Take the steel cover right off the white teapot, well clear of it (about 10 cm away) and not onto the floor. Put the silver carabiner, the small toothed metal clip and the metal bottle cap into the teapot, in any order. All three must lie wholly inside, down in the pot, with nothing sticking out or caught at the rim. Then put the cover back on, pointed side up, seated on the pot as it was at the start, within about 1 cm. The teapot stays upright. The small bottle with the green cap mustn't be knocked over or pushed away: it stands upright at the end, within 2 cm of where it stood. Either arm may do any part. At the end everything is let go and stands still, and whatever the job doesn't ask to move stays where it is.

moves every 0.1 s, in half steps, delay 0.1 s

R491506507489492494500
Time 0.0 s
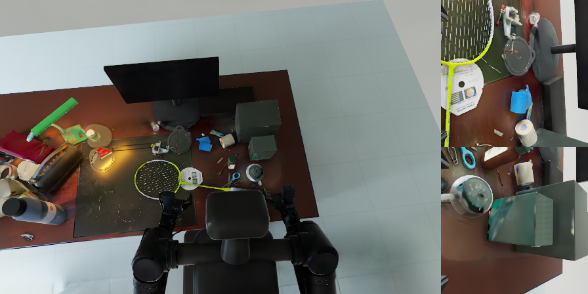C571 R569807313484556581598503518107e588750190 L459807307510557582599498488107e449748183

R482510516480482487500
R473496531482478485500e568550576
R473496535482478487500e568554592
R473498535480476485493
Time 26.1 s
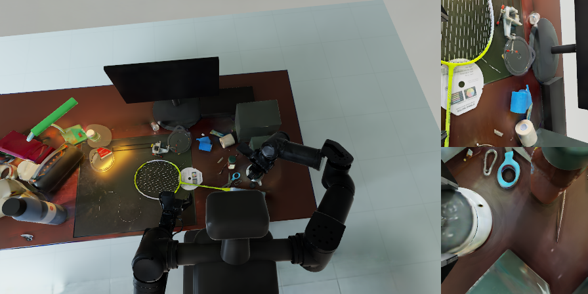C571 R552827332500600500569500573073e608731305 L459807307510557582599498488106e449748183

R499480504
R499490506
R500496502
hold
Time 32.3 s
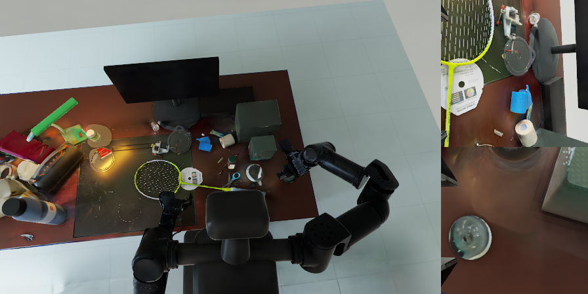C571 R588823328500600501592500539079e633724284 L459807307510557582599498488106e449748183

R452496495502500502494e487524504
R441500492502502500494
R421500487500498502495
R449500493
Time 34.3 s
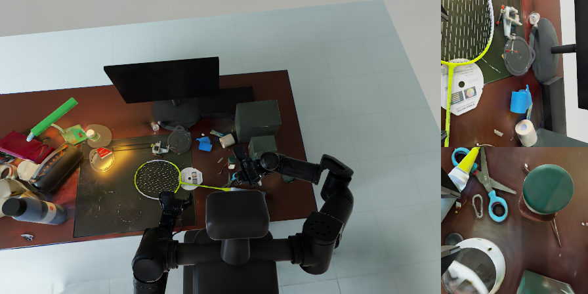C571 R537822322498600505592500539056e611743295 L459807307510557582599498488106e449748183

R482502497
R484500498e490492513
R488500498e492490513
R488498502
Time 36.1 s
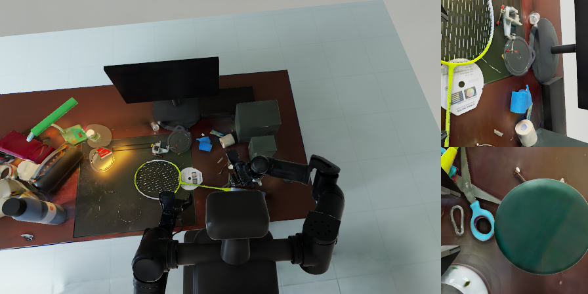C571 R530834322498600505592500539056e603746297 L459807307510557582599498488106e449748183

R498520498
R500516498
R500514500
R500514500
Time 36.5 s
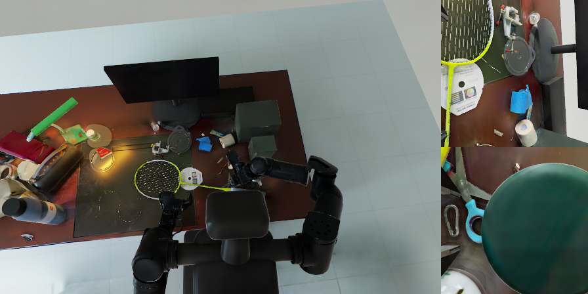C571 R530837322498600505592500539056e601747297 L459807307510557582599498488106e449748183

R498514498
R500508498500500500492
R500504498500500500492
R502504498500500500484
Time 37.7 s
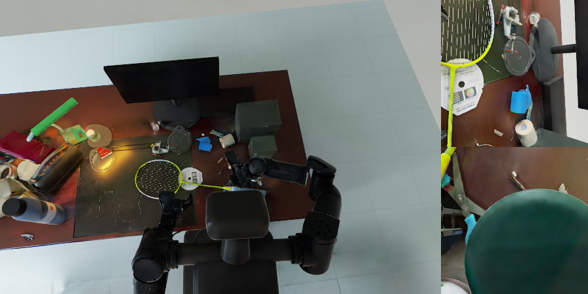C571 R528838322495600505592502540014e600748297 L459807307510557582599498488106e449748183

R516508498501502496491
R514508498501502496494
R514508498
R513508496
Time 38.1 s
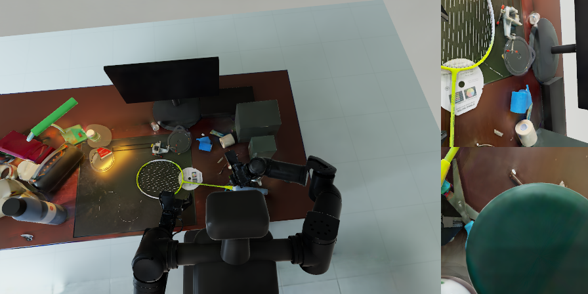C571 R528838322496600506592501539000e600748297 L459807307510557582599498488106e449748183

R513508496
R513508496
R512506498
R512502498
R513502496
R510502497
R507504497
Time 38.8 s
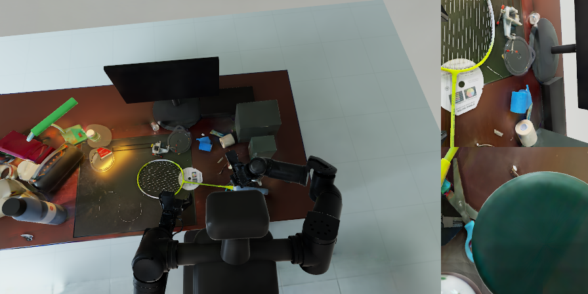C571 R529838322497600506592500539000e601748297 L459807307510557582599498488106e449748183

R505504497
R505504497
R505504497
R505502497
R505502497
R505502497
R504502499
R502502498
R502502498
R502502498
R502502498
R502502498
R502502498
R502502498
R502496498
R502490498
R502472498500500500517
R496456497500500502517
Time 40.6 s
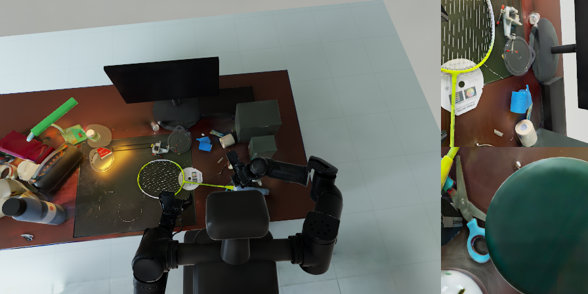C571 R531837321499600505592499539001e602747297 L459807307510557582599498488106e449748183

R493444503502500502531
R495442505502500502521
R495444507501500504529
R495444507502500502520
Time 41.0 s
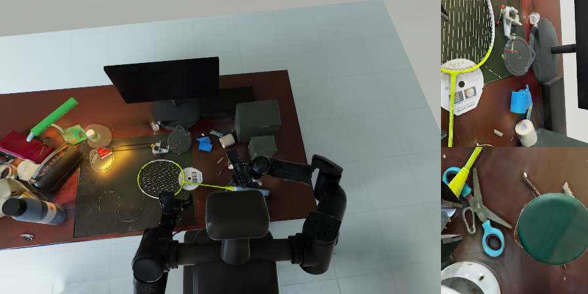C571 R531828319499600504592499539035e605745297 L459807307510557582599498488106e449748183

R495464507504500503512
R493484507
R495494505
R493494505
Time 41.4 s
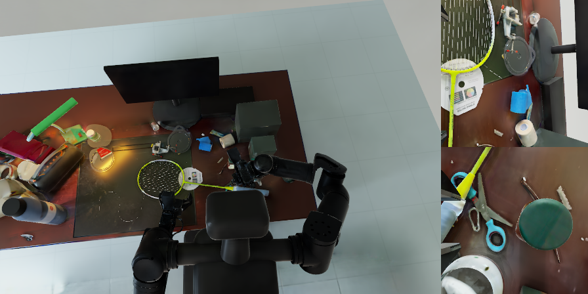C571 R531823320499600505592499539050e607743297 L459807307510557582599498488106e449748183

R493494505
R493494505
R495494503
R495496503
R497498504
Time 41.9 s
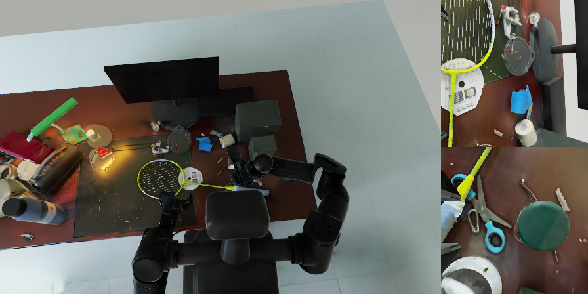C571 R531822320498600505592500539050e607743297 L459807307510557582599498488106e449748183

hold
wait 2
R500504500498500498482
R498510498494502497482
R498514498494502497469
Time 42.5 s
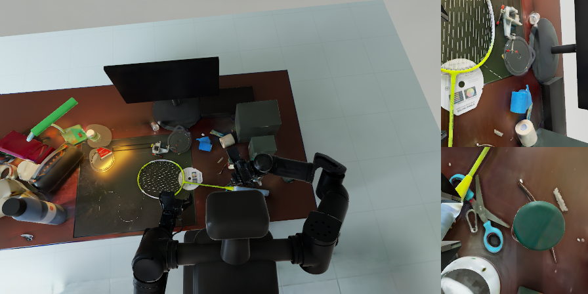C571 R530823321498600505592500538041e606743298 L459807307510557582599498488106e449748183

R501516496494502497478
R501522496494500497473
R499528496496500497483e487498508
R501538496498500498493e487502506
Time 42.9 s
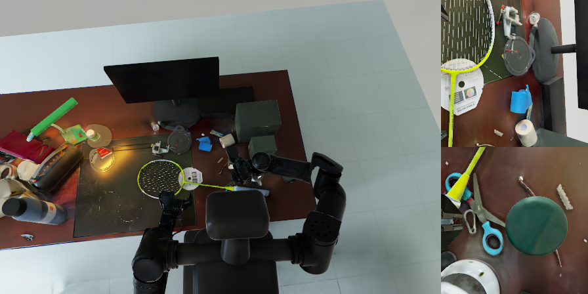C571 R530827320499600501593500537000e603744299 L459807307510557582599498488106e449748183

R502538498
R503536496
R501530494
R503522494
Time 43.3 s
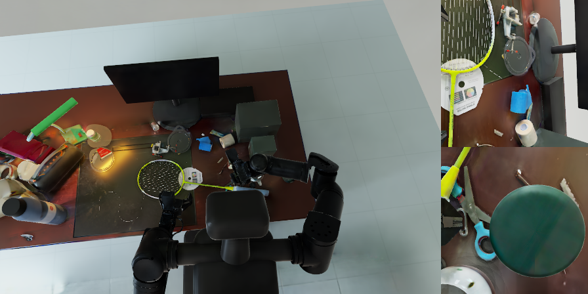C571 R530833321500600501593500537000e601745299 L459807307510557582599498488106e449748183

R503518494
R503518494
R501518494
R501514494
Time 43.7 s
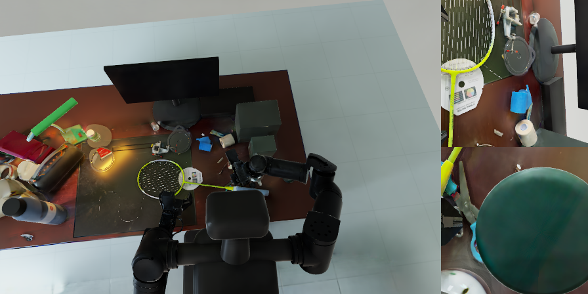C571 R530836321500600501593500537000e600746299 L459807307510557582599498488106e449748183

R501514494
R503516494
R503512494
R503508492
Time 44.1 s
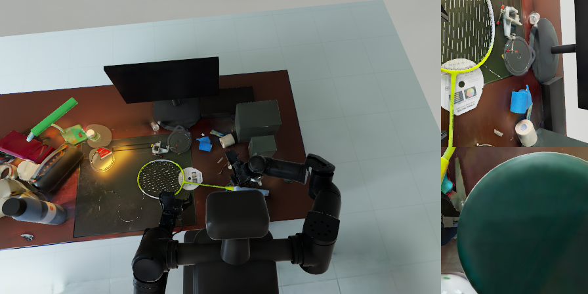C571 R530838321500600501593500537000e599747299 L459807307510557582599498488106e449748183

R501506494
R503506494
R503506494
R503506494
R503506494
R503506494
R503506494
R503506494
R503506494
R503506494
R503506492
R503506492
R515506492
R526504488
R534504487
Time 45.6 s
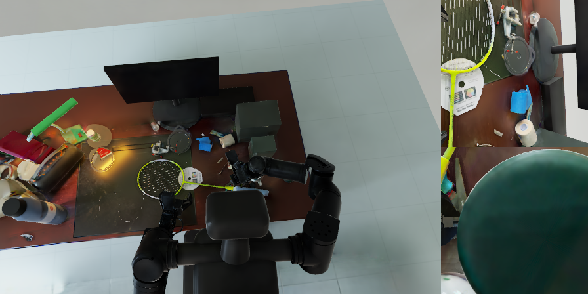C571 R530838321499600501593500537000e600747298 L459807307510557582599498488106e449748183

R534506487
R524476489
R513448492
R502434502500506502514
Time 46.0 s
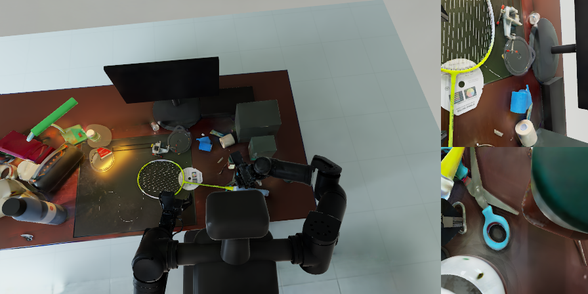C571 R536835318501600500593499537000e605745297 L459807307510557582599498488106e449748183

R503436507500514502506
R505460505500526500505
R504484503502536500500
R505496495500538500500
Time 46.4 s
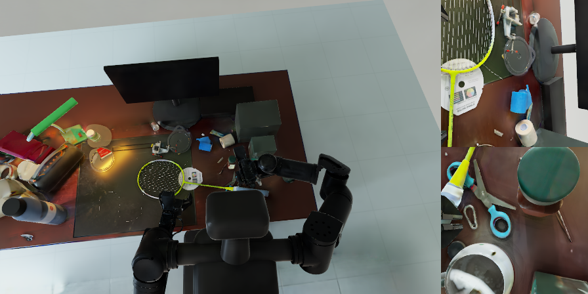C571 R536824321500600502598500519005e610743295 L459807307510557582599498488106e449748183

R503498490498536500500
R503498494498538500506
R503498492498538500506
R503498492498538502507
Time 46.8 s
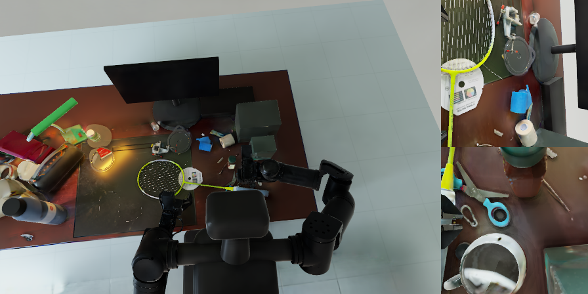C571 R536824321500600502600500495008e613745291 L459807307510557582599498488106e449748183

R503498492498538502500e510502489
R505498493498538500505e507498493
R505498495498536500500
R503498494498536500506
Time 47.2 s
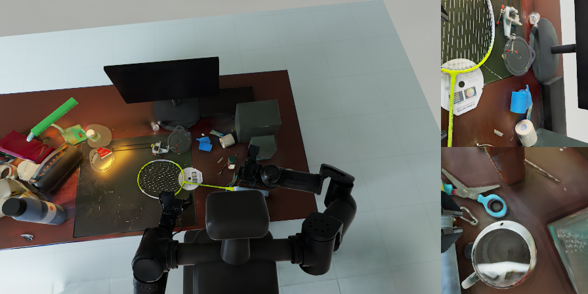C571 R537823321500600501594501466014e614747288 L459807307510557582599498488106e449748183

R503500494498538500500
R501498494498538500506
R499498494498536500500e496504501
R497498493498536502506e495500505
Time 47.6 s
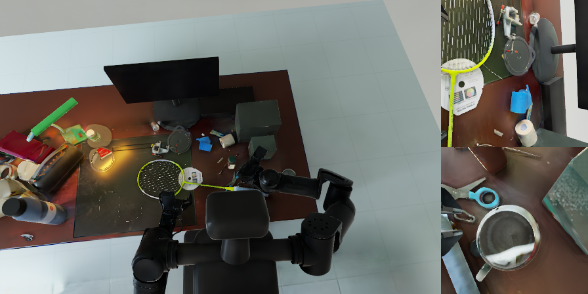C571 R538822322501600501581500441020e614750286 L459807307510557582599498488106e449748183

R498496498500536500500
R499496496500536500506
R497498492498536502500
R497500493498520502500e493500507
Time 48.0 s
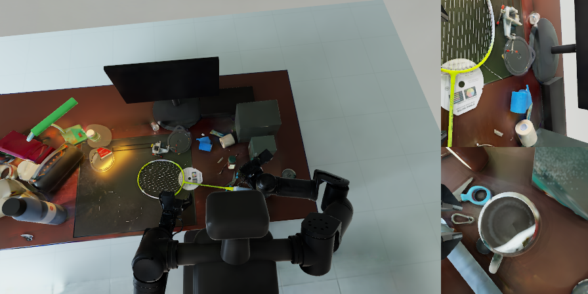C571 R539822322501600501561500421027e612751286 L459807307510557582599498488106e449748183

R495500493e498492512
hold
hold
R501502496
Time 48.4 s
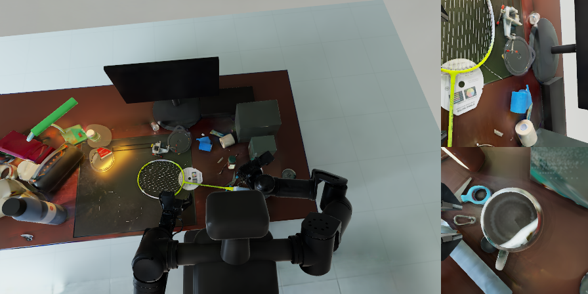C571 R538821322500600500557500418028e611751287 L459807307510557582599498488106e449748183

R501502496
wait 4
R503518507500502500493
R506538513500504500493
R507552507498504500495
R502550502e489504507
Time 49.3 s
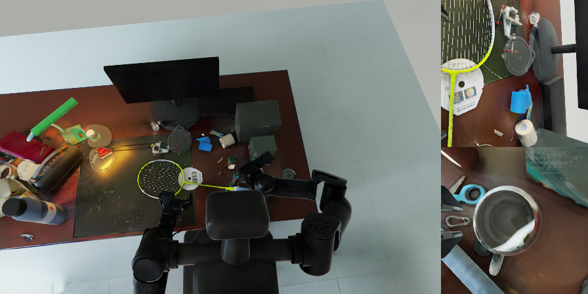C571 R539826323500600501556500417023e611752286 L459807307510557582599498488106e449748183

R500544500e489500509
R502526502
R500522502
R498524500
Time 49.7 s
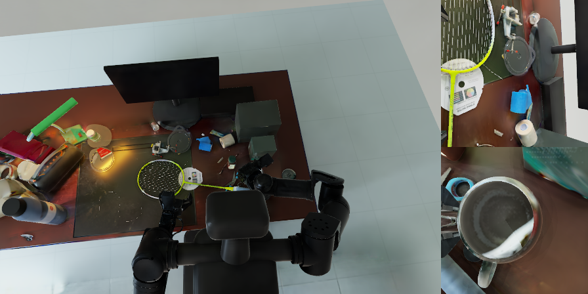C571 R539834323500600500555500417022e609752287 L459807307510557582599498488106e449748183

R500524498
R499516496
R498514498e495496509
R498514498e494496511
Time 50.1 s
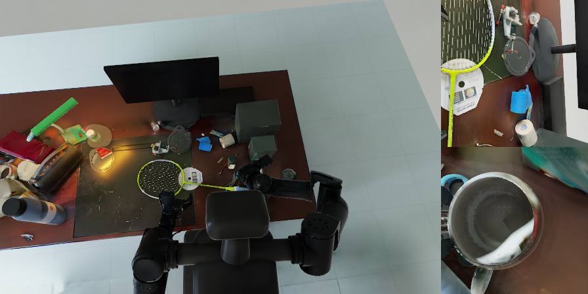C571 R539838322500600499555500417022e608753287 L459807307510557582599498488106e449748183

R501512504
R499506504502500498492
R500504500500500498492
R500504500500500500487
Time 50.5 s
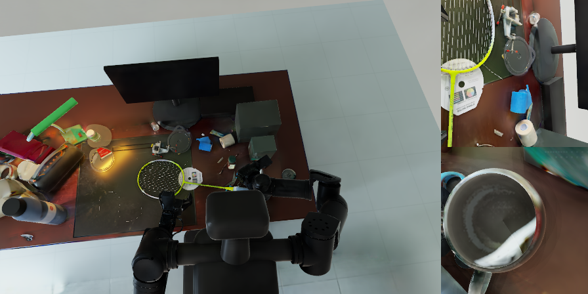C571 R539839323500600500555500417018e607753288 L459807307510557582599498488106e449748183

R500502498500498500489
R502500498500500500491
R502502498500500500495
R502502498500500500495
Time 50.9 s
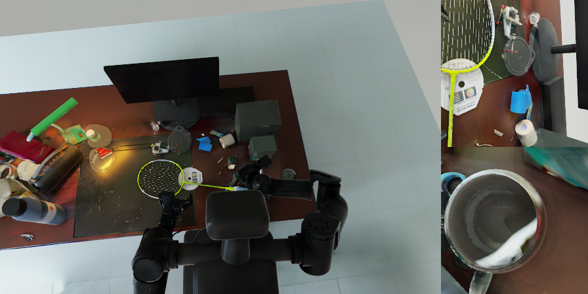C571 R539839323500600501556500417012e608753287 L459807307510557582599498488106e449748183

R502496498498500500495
R500492498
R500494500
R500496502
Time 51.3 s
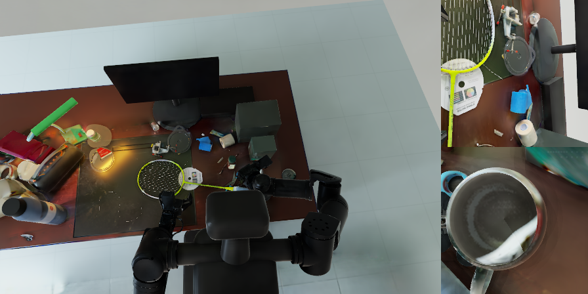C571 R539838323500600500556500417012e608752288 L459807307510557582599498488106e449748183

hold
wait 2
R501472504500500498489
R499448506
R499418510
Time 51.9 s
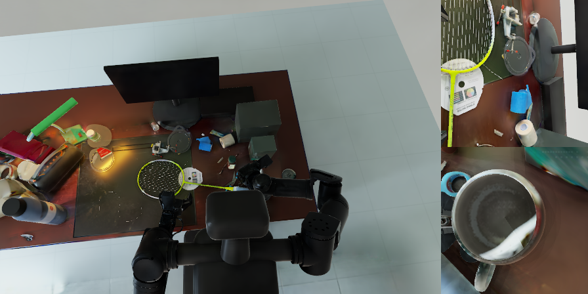C571 R539835322501600499556499417012e609751288 L459807307510557582599498488106e449748183

R503400508
R517410521512500490490
R528430528521500477490
R539458528522498471490e485450552
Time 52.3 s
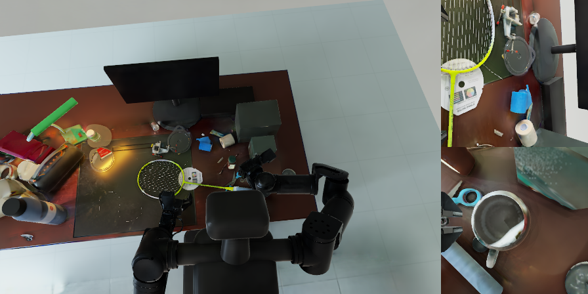C571 R542817325507600504555499416012e611745293 L459807307510557582599498488106e449748183

R542472532520498471490e476432567
R551488541523498467490
R548500543523496467490
R531528527515498478490
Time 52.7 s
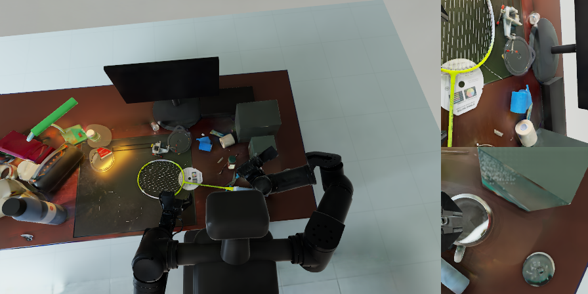C571 R553814332531593520555500416012e606736303 L459807307510557582599498488106e449748183

R512538514508498487490
R504542503503498492490e468504514
R500530498e469496516
R499518504
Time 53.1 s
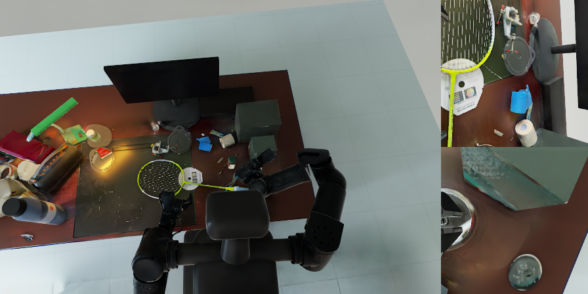C571 R555820333536590523555500417012e601735306 L459807307510557582599498488106e449748183

R499518506
R500520500
R498518498e483498508
R498516498e480494509
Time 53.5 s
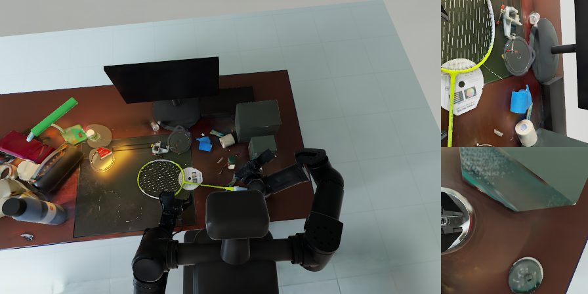C571 R555824334536590524555500417012e599735307 L459807307510557582599498488106e449748183

R497510504
R498512502
R500514500
R498510498500500500514
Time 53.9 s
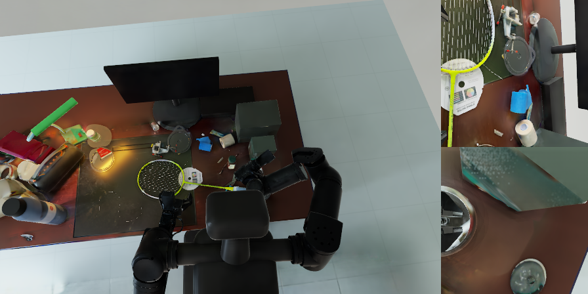C571 R555826334537590524556500417012e597735308 L459807307510557582599498488106e449748183

R498504500500500500507
R498502500500500500505
hold
hold
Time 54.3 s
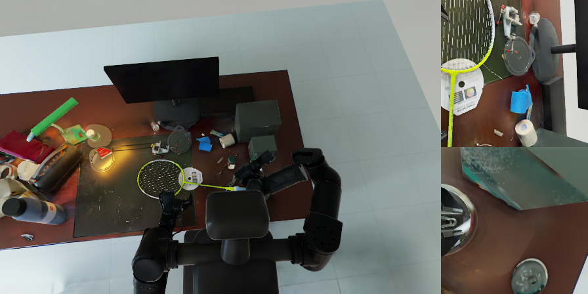C571 R555827334537590524556500417019e597735308 L459807307510557582599498488106e449748183

hold
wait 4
R498476500
R498452500
R495456493495492505500
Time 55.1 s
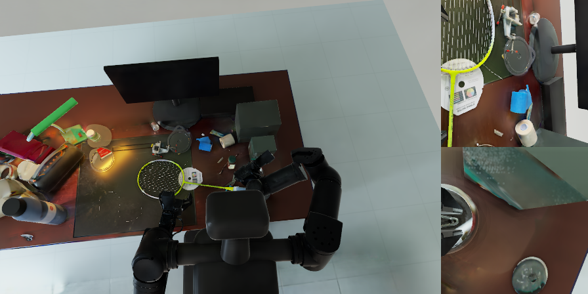C571 R554825333537590524555499417019e597734308 L459807307510557582599498488106e449748183

R494470483490484513500
R494486473486482516508
R492496471483482518508e550474487
R492500469481480518510e546474486
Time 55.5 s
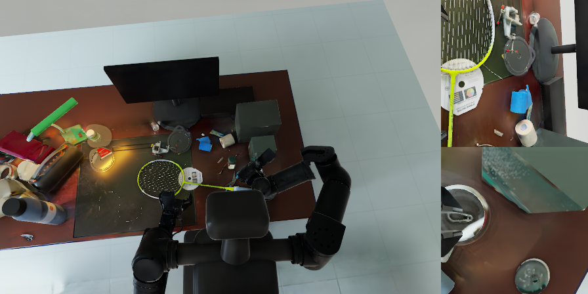C571 R552820329526595519565498424023e605729307 L459807307510557582599498488106e449748183

R492496471483478518506
R493498475486482516509
R495500477486486514506
R494498483488488510500
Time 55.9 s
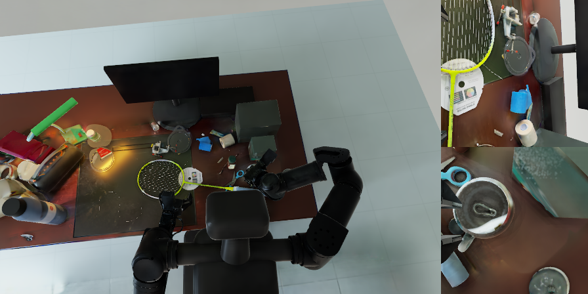C571 R550821322512599510576498435033e613726304 L459807307510557582599498488106e449748183

R499496492495494505500
R499498494497496506506
R497500490495494507506
R498500488493492507500
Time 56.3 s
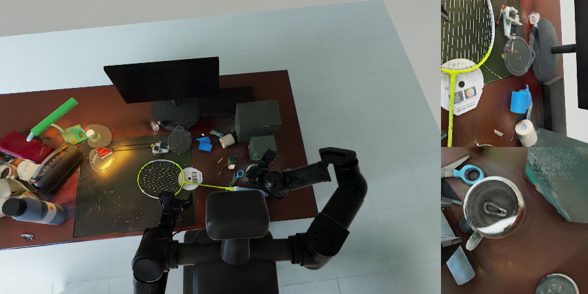C571 R549821320506600505579499439038e617725302 L459807307510557582599498488106e449748183

R497500490493492507500
R499498494493494505500
R501498496495496503500
Re509504491
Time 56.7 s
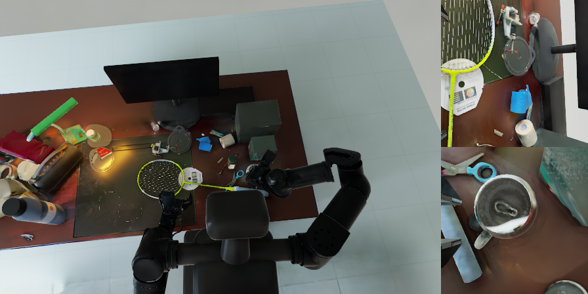C571 R548821317501600500583499444040e619724301 L459807307510557582599498488106e449748183

R504500503e507506491
hold
hold
hold
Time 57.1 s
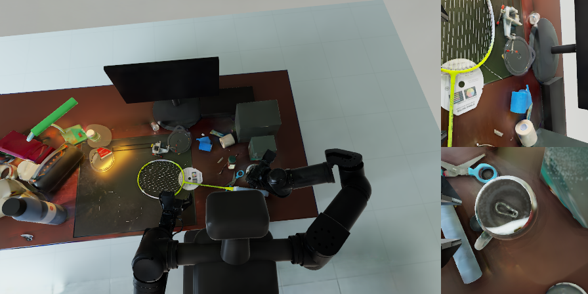C571 R548821317500600500583500444040e619725300 L459807307510557582599498488106e449748183

hold
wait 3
R498512498513500492500
R499524494525500483500
R493544477516496488500
